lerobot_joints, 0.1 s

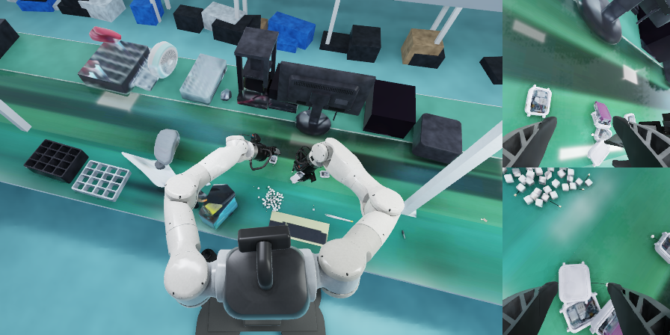R joints -22 -40 9 -73 5 -4 65, 491 -215 52, 8 35 -93, 92 33 20, 52. L joints 8 -76 14 -56 -140 32 6, 572 -104 113, 27 -70 -66, -24 -72 66, 57. Camera -110 26 1211, 49 -2 -87, -7 -100 -2
{"right_j1.pos": -21.5, "right_j2.pos": -40.3, "right_j3.pos": 8.7, "right_j4.pos": -73.5, "right_j5.pos": 4.9, "right_j6.pos": -4.1, "right_j7.pos": 64.9, "right_grip.pos": 63, "left_j1.pos": 8.1, "left_j2.pos": -75.6, "left_j3.pos": 14.3, "left_j4.pos": -55.8, "left_j5.pos": -140.4, "left_j6.pos": 32.0, "left_j7.pos": 6.3, "left_grip.pos": 70}

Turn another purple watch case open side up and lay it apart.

{"right_j1.pos": -19.3, "right_j2.pos": -44.6, "right_j3.pos": 5.5, "right_j4.pos": -73.0, "right_j5.pos": -0.5, "right_j6.pos": 1.4, "right_j7.pos": 68.5, "right_grip.pos": 63, "left_j1.pos": 8.3, "left_j2.pos": -74.7, "left_j3.pos": 13.7, "left_j4.pos": -56.1, "left_j5.pos": -141.4, "left_j6.pos": 32.8, "left_j7.pos": 5.3, "left_grip.pos": 71}
